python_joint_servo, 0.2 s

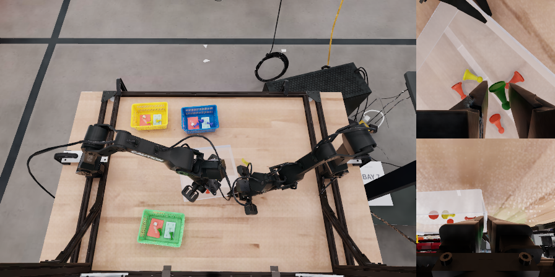R joints 16 102 31 31 5 8, -96 -73 32, -12 77 -63, -99 -13 2, 2. L joints -7 117 85 -38 0 33, -62 5 65, -4 -33 -94, -76 63 -18, 14. Camera -315 5 1036, 41 1 -91, 1 -100 -1
right.servo_j([0.288, 1.779, 0.548, 0.540, 0.093, 0.136])
right.gripper.move(0.002)
left.servo_j([-0.130, 2.048, 1.484, -0.668, -0.004, 0.582])
left.gripper.move(0.014)

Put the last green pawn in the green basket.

right.gripper.move(0.000)
left.servo_j([-0.275, 2.032, 1.533, -0.842, 0.003, 0.398])
left.gripper.move(0.000)
